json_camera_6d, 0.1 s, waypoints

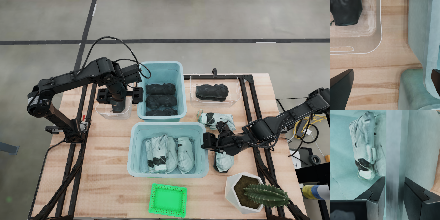R 166 156 762, -67 28 68, 74 29 61, 16. L -177 -28 813, 7 42 90, 100 -2 -7, 80. Camera 934, -1 -41 -91
{"right": {"position": [0.166, 0.156, 0.762], "rotation": [0.031, -0.915, 0.403, 0.739, 0.293, 0.607], "gripper": 0.016}, "left": {"position": [-0.177, -0.028, 0.813], "rotation": [0.008, -0.907, 0.420, 0.997, -0.024, -0.070], "gripper": 0.080}}

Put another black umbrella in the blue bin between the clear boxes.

{"right": {"position": [0.166, 0.156, 0.762], "rotation": [0.030, -0.919, 0.394, 0.742, 0.285, 0.607], "gripper": 0.000}, "left": {"position": [-0.188, -0.039, 0.828], "rotation": [0.006, -0.907, 0.420, 0.994, -0.039, -0.099], "gripper": 0.080}}
